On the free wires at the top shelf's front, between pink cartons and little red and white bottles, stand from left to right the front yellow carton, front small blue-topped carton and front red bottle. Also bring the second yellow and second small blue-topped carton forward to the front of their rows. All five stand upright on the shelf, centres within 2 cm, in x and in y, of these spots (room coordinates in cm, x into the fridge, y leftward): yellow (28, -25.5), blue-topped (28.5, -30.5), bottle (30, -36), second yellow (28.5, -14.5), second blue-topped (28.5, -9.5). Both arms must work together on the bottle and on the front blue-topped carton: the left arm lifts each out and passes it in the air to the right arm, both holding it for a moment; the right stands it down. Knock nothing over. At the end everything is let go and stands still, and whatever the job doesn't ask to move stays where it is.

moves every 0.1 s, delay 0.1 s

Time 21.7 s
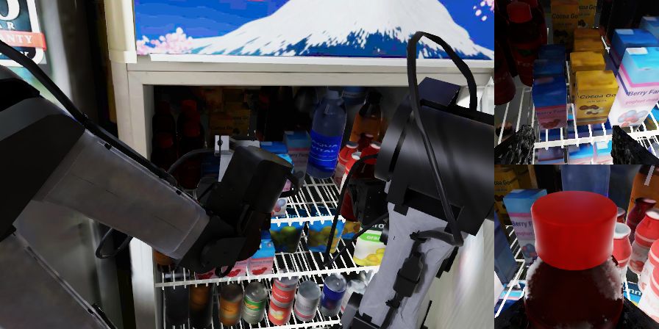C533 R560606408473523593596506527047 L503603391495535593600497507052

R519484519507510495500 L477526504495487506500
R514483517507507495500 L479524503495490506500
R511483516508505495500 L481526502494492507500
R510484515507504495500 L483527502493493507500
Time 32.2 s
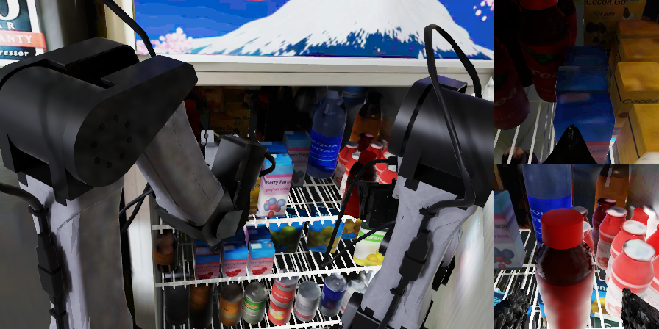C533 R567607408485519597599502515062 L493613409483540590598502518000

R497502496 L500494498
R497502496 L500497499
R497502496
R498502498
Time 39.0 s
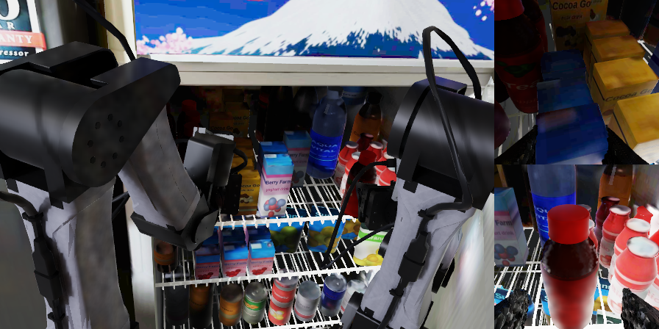C533 R566607407484520597599501516062 L495612410505538592600500495039

L498499498
hold
L499498501
L499496501
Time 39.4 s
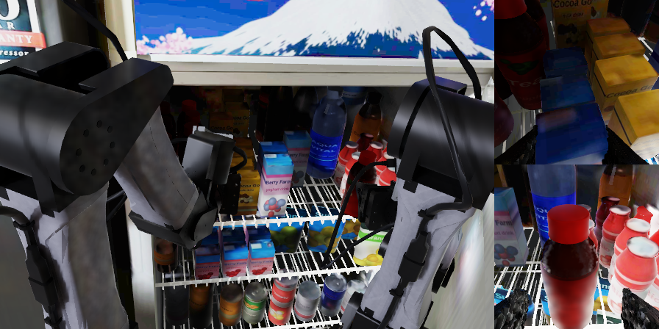C533 R566607407484520597599501516062 L494612409504540592600501495039

L499495502
L499495502
L499495502
L499495502
L499495502
L499495502
L500495502
L500495502
L500495502
L500495502
L500495502
L500494502
R495500496499498500500 L502497495500501499500
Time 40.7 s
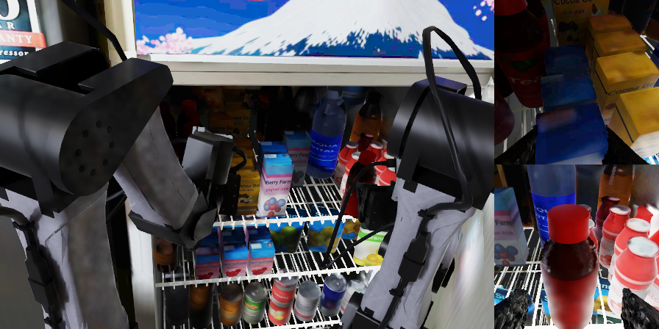C533 R566607407484520597599501516062 L494613409504541591600501495039

R491500493498496500500 L504500487498503500500
R483494488497491499500 L507498478498506500500
R477486485498486497500 L510498471498509500500
R468484480497481497500 L515497468497513500500
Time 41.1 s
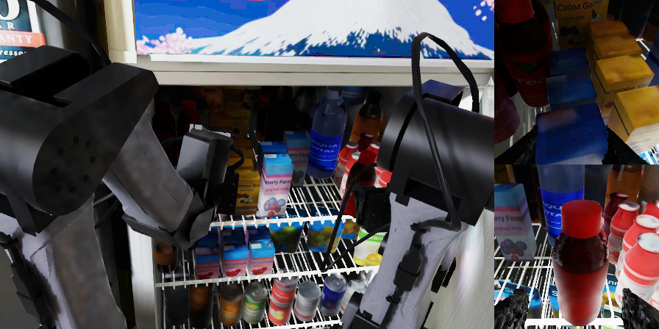C533 R564606405480521596598501520062 L494610406506540592600500494039

R463488477494478498500 L518496468497516501500
R468493481494481499500 L516500475497514502500
R465497480493480500500 L516504479496515503500
R461501477492478501500 L516507482495516503500
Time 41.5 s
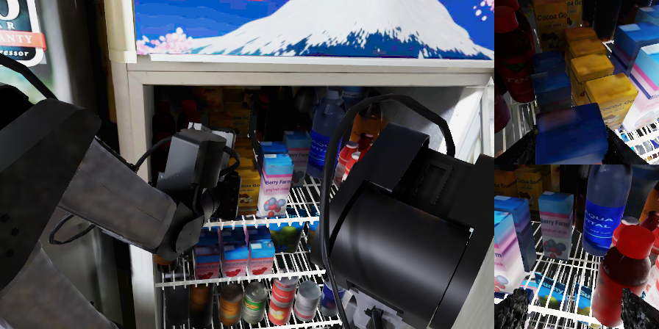C533 R555602399465524590593497537062 L497605398517538591598499482039

R465497480494481500500 L514508485496515503500
R462494480497478499500 L519498490498518502500
R456495478498475500500 L523491496500521501500
R463494482499479500500 L521490498501518501500
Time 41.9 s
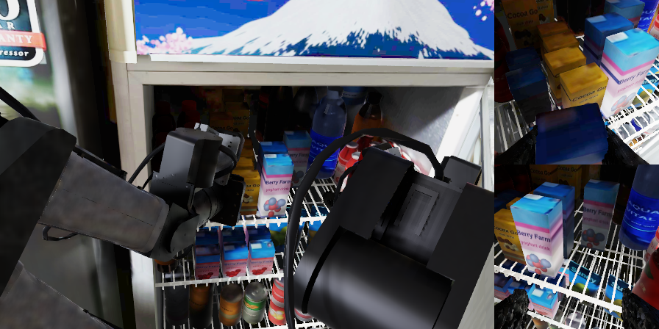C533 R546603393450530581585499553062 L501605395529540587595499469039

R463494482500479500500 L524487499502519500500
R465493484501481500500 L526487500502520500500
R467492485501481500500 L524488500501519500500
R472494489501485501500 L524490500501519500500
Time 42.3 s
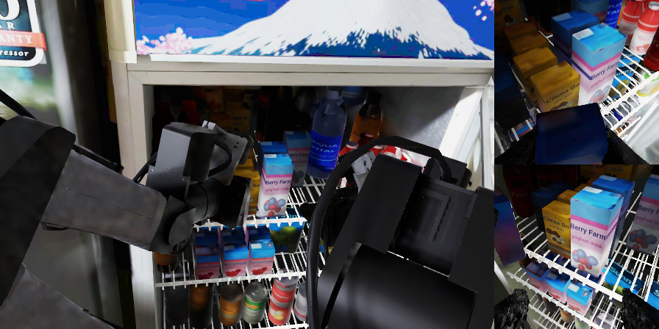C533 R535605388436532569574502568062 L506603393543541581589499454039

R477494493502488500500 L523493499500519500500
R479495495501490501500 L521496498500518500500
R484497496501493501500 L519496498500515500500
R488497498501495501500 L518495499501514500500
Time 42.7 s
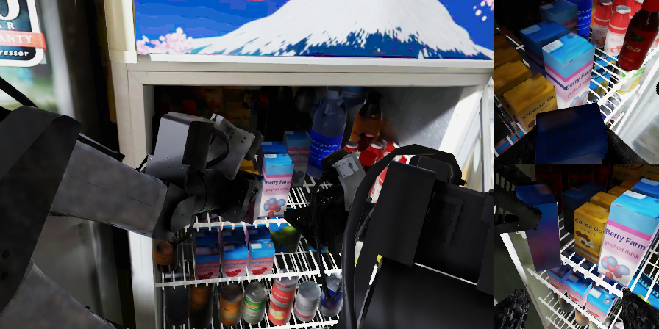C533 R529605386428533561565501576062 L510602393554540574581498441039

R490498499500497501500 L517494499501514500500
R490498500500497502500 L516494500501513500500
R492498500 L514495501500511500500
R495498501 L513496500500511500500
